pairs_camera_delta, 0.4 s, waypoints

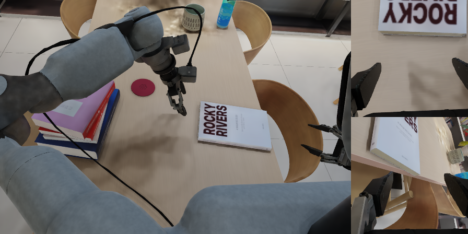R 395 56 753, -68 -32 66, 16 -94 -30, 65. L 28 -42 816, 33 55 77, 0 81 -59, 85. Camera 693, 10 -60 -79

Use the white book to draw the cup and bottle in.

R: position x=-2 y=+22 z=+15 rotation rx=+10.6 ry=+1.7 rz=-18.0 grip=-4 | L: position x=+29 y=+16 z=+19 rotation rx=-1.7 ry=+0.3 rz=+8.5 grip=-5
